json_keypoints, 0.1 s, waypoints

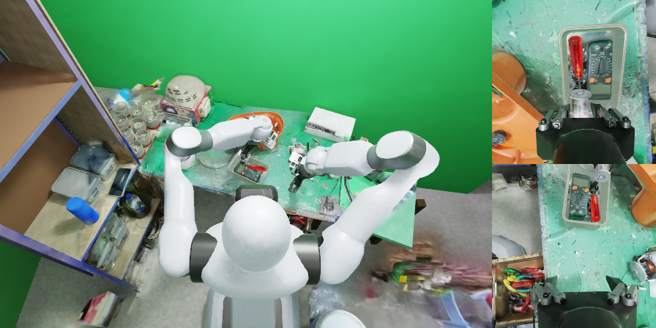R 425 -178 135, 23 20 -95, 92 -38 14, 89. L 581 42 111, 16 24 -96, -88 48 -3, 39. Camera -199 14 1310, 52 1 -85, 1 -100 -1
{"right": {"points": [397.6, -201.5, 249.3, 374.9, -157.2, 127.2, 474.8, -198.2, 142.5]}, "left": {"points": [561.8, 13.4, 225.9, 555.5, 56.3, 110.2, 607.2, 28.3, 112.0]}}

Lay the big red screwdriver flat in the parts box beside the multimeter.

{"right": {"points": [398.9, -202.4, 249.8, 375.5, -157.1, 128.1, 476.0, -198.9, 142.7]}, "left": {"points": [564.1, 15.9, 208.2, 574.9, 49.0, 93.0, 592.5, 39.6, 93.6]}}
